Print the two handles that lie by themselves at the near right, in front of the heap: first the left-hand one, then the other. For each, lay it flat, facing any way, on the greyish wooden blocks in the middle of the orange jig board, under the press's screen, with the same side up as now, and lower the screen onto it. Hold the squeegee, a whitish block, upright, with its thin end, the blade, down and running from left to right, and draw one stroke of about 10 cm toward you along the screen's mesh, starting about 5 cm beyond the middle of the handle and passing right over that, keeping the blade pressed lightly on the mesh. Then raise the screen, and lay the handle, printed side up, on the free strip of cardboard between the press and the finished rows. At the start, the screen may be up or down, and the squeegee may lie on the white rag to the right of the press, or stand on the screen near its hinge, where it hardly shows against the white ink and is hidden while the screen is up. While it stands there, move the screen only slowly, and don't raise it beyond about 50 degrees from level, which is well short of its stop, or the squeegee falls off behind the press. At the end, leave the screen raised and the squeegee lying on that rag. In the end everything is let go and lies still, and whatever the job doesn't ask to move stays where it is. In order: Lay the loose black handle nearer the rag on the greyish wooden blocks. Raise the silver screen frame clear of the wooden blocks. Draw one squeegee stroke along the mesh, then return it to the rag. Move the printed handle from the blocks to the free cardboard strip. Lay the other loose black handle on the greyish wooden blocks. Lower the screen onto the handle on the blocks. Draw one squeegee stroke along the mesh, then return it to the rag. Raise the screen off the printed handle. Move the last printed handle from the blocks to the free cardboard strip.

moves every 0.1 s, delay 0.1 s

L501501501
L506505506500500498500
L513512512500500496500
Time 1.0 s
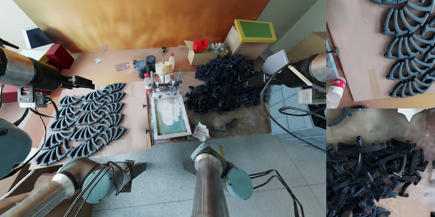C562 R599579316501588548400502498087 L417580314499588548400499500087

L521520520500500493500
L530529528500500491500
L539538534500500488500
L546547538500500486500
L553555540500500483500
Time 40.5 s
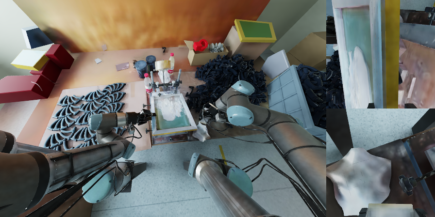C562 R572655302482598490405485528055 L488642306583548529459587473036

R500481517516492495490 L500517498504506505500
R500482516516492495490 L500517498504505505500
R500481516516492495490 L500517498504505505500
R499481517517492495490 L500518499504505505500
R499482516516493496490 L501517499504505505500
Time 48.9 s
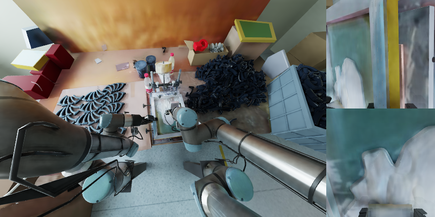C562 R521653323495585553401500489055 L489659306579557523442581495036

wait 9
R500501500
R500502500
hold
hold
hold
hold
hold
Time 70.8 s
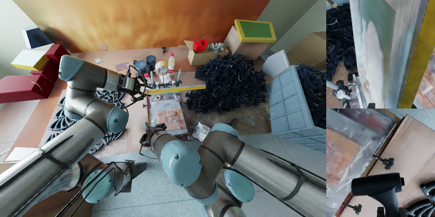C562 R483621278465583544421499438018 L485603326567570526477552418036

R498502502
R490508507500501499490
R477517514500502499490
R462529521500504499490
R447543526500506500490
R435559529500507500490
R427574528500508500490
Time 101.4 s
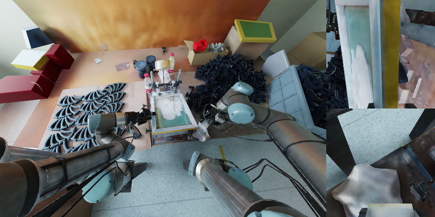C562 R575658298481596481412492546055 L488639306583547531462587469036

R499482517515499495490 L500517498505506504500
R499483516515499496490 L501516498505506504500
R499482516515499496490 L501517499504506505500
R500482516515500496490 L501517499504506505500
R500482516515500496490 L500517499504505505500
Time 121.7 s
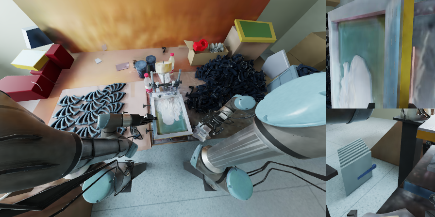C562 R575670286435555447437502578075 L488654305580555524446583487036

R493473523503521491492 L498449503488484486500
R492471525503522491493 L497446505487483485500
R492471525503522491492 L497446508486481486500
R492470526503523491493 L497445510485480487500
R492470526503523491492 L497446513484481491500
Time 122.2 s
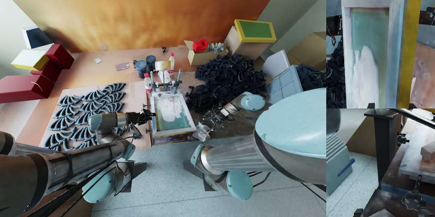C562 R573662293431562463455504589065 L488640306583547530462587468036

R493470526503523491492 L498447515483482495500
R493470526503523490492 L498448518482483499500
R493470525503523490493 L497449519482485502500
R493470525503522490492 L496450521481486504500
R493470525503522491493 L496451523481486505500
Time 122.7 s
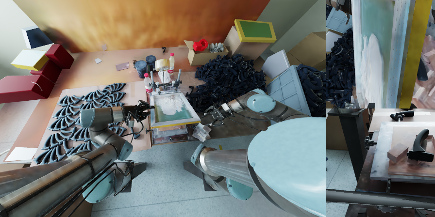C562 R571653301431570481478505597056 L487625311578550537473580447036

R493470525503522491492 L495452525481487507500
R492470525503522491493 L495453526481487508500
R493472524503521491493 L495457526482490507500
R493474522503520492494 L495460525482492506500
R494477519502518493495 L495466523484495503500
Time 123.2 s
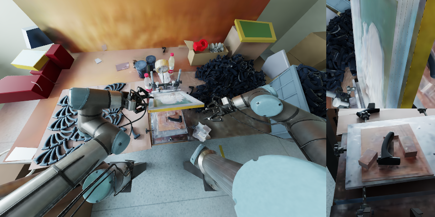C562 R569644309436577498501503600047 L486613319569563535476566429036

R495480517502515494495 L496470521486497501500
R496484513502512495500 L497477517488498500500
R497487511501510496500 L497481514490499499500
R497491507501507497500 L498487510493499499500
R498495504501504498500 L499491506496499499500
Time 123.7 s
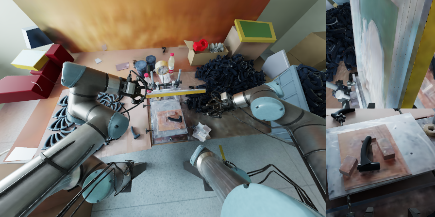C562 R568639313441580509516501599042 L485605325567569528477555419036

R499497502 L499494504
R499498501 L499496502
L499496501
L499497500
L499497500
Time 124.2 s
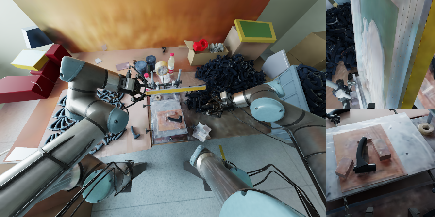C562 R568638314443581511519500598042 L485604326567570526478552418036

L499497500
L500497500
L500498500
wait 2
R495503500
R482510500
R462519499499500499500
R440528496
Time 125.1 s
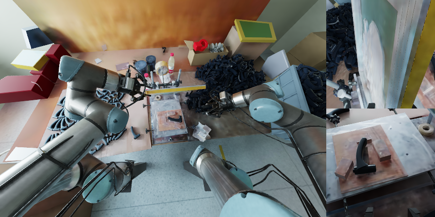C562 R566638314443581511519500598042 L485603326567569526478553418036

R421534490
R409537482
R406535474
R414530470500500501500
R432523472
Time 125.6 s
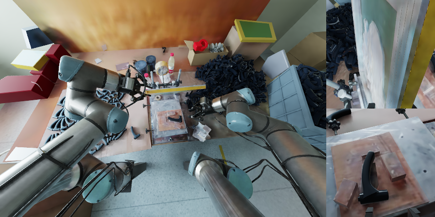C562 R543648311443582511519500598042 L485603326567569527478553418036

R454515479
R473508487
R486504493
R494502497
R497501498
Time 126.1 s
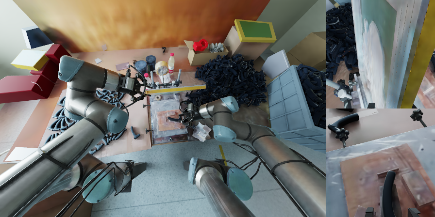C562 R530653305443581511519500598042 L485603326567569527478553418036

hold
hold
hold
hold
hold
R498503501 L497499496501500500522
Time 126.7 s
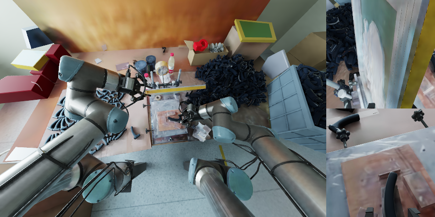C562 R529653305443581511519500598042 L485603326567569527478553418036

R494506502 L494498493503500501522
R491509502 L490494491502500501539
R489511503 L487492491502500501539
R488512503 L486490491501501501540
R487513503 L484488492500500500530
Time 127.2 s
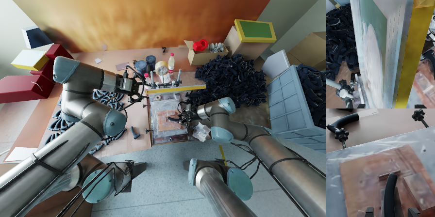C562 R527655306443581511519500598042 L483601324567569528478555419061

R487513502 L488491494500500500522
R487513502 L492493496500500500511
R487513502 L495497498500500500508
R487513502 L497499499
R490510502500500501460
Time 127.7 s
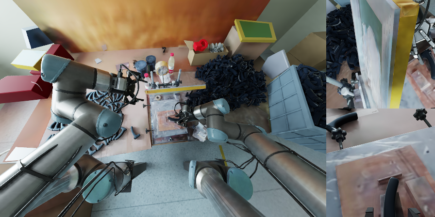C562 R523658306443581511519500598042 L480598323567569528478555419087

R493507501500500501460
R496505501500500500460
R498503500
R499502500500500500471
R500501500500500500481
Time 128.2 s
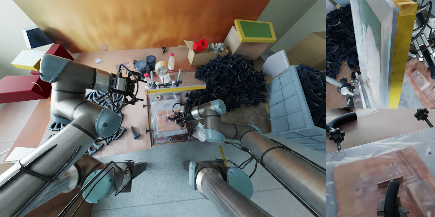C562 R521660307442581511519500598018 L480598323567569528478555419087

R500501500500500500481
R500501499500500500481
hold
hold
hold
hold
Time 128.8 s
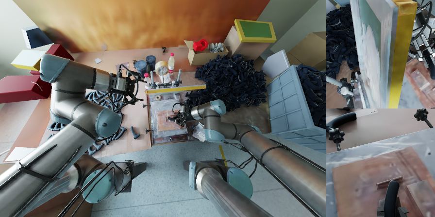C562 R521660307442581512519499598018 L480598323567569528478555419087

R501490499 L495494500
R501479499 L490488499
R493472492499507500490 L483482498
R485467487500514500490 L478476497
R477466480500521500490 L475473497
R472467475500525500490 L473471496
R470467472500528500490 L472470496
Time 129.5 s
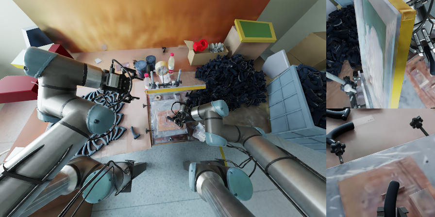C562 R518653304444581516528500596018 L475593322567569528478555419087

R469467471500529500490 L472470496
R468467470500529500490 L472470496
R468467470501530501490 L472470496
R468467470501530501490 L472470496
R468466470501530501490 L472470496
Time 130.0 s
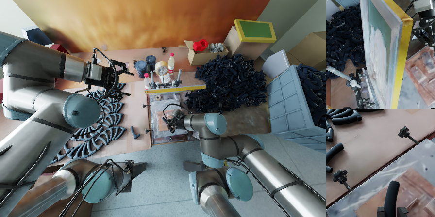C562 R509643296452582532555500584018 L467584322567569528478555419087

R468466470501530501490 L472470496
R468464471501530501490 L472470496
R468464470501530501490 L472470496
R468465470501530501490 L472470496
R475473477501523501490 L478477497
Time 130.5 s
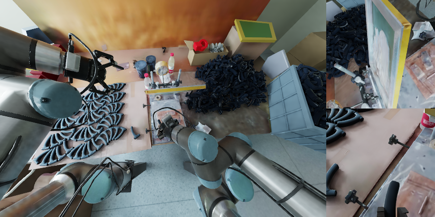C562 R499634286464581545578500563018 L458575321567569528478555419087

R483481484501516501490 L485484498
R490488491501509501490 L491491499
R495494496501504500490 L495496499
R498497499 L498498499
R499498500
